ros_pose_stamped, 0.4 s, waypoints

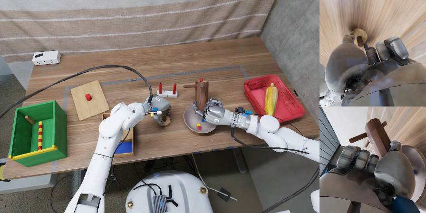R 536 -204 103, 99 10 -11, 6 -96 -28, 57, tips -55 -130 235, -54 -200 236, -20 -142 134, 1 -143 131, 21 -149 124. L 510 -15 43, 2 -1 -100, 85 -53 2, 38, tips -67 142 220, -67 189 220, -32 149 122, -11 150 120, 9 156 113. Camera 68 86 850, 53 -10 -84, -18 -98 0
right_pose: {position: {x: 0.5357, y: -0.2039, z: 0.1032}, orientation: {x: -0.742, y: 0.069, z: -0.655, w: 0.126}}
right_gripper: {position: 0.0569}
right_thumb: {thumb_x: -0.0554, thumb_y: -0.1297, thumb_z: 0.2351}
right_index: {index_x: -0.0535, index_y: -0.2005, index_z: 0.2358}
right_middle: {middle_x: -0.0200, middle_y: -0.1425, middle_z: 0.1344}
right_ring: {ring_x: 0.0012, ring_y: -0.1428, ring_z: 0.1311}
right_little: {little_x: 0.0207, little_y: -0.1489, little_z: 0.1237}
left_pose: {position: {x: 0.5104, y: -0.0146, z: 0.0432}, orientation: {x: 0.874, y: 0.486, z: 0.009, w: 0.008}}
left_gripper: {position: 0.0381}
left_thumb: {thumb_x: -0.0674, thumb_y: 0.1416, thumb_z: 0.2197}
left_index: {index_x: -0.0668, index_y: 0.1894, index_z: 0.2201}
left_middle: {middle_x: -0.0317, middle_y: 0.1490, middle_z: 0.1224}
left_ring: {ring_x: -0.0106, ring_y: 0.1504, ring_z: 0.1197}
left_little: {little_x: 0.0092, little_y: 0.1564, little_z: 0.1127}

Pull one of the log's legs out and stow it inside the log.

right_pose: {position: {x: 0.5355, y: -0.2031, z: 0.1040}, orientation: {x: -0.742, y: 0.069, z: -0.655, w: 0.126}}
right_gripper: {position: 0.0136}
right_thumb: {thumb_x: -0.0553, thumb_y: -0.1296, thumb_z: 0.2351}
right_index: {index_x: -0.0534, index_y: -0.2002, index_z: 0.2358}
right_ring: {ring_x: 0.0011, ring_y: -0.1429, ring_z: 0.1310}
left_pose: {position: {x: 0.5104, y: -0.0146, z: 0.0582}, orientation: {x: 0.873, y: 0.487, z: 0.012, w: 0.010}}
left_gripper: {position: 0.0439}
left_thumb: {thumb_x: -0.0679, thumb_y: 0.1403, thumb_z: 0.2199}
left_index: {index_x: -0.0672, index_y: 0.1905, index_z: 0.2202}
left_little: {little_x: 0.0091, little_y: 0.1565, little_z: 0.1125}
